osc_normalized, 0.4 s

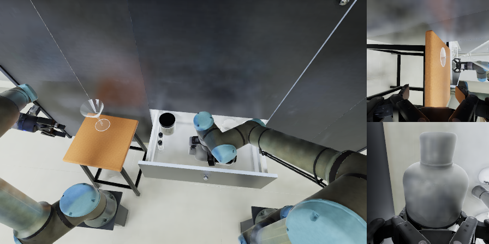R 288 -113 278, 1 -26 -96, 100 2 0, 86. L 293 601 361, 4 -91 -42, -3 -42 91, 88. Camera -104 19 1160, 54 3 -84, 10 -99 3

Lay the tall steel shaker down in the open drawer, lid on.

[-0.023, -0.094, -0.068, -0.176, -0.002, -0.016, -0.03, 0.000, 0.000, 0.000, 0.000, 0.000, 0.000, -1.00]
